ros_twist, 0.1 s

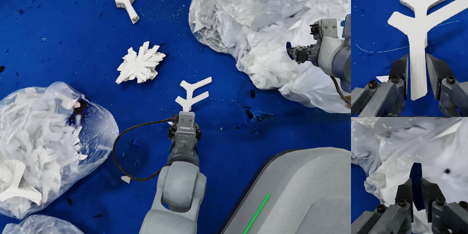R 178 -472 157, 42 -41 -81, -72 -70 -2, 12. L 320 -147 52, 34 -57 -75, -85 -53 1, 21. Camera 250 -1 758, 13 -17 -98, -81 -59 0

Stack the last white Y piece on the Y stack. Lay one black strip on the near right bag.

right_twist: {linear: {x: -0.030, y: -0.086, z: -0.006}, angular: {x: 0.06, y: -0.07, z: -0.04}}
right_gripper: {position: 0.005}
left_twist: {linear: {x: 0.035, y: -0.065, z: -0.026}, angular: {x: 0.04, y: 0.00, z: -0.01}}
left_gripper: {position: 0.014}
